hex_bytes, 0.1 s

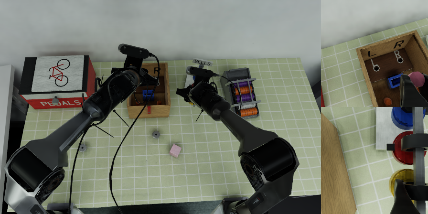R 162 796 412, 10 90 43, 98 0 -22, 31. L -39 679 433, 18 75 64, 96 1 -27, 15. Camera 909, 4 91 42, 100 -4 0

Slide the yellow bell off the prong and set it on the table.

7FF7FF7F48028027FACFB800800800800800800FFF
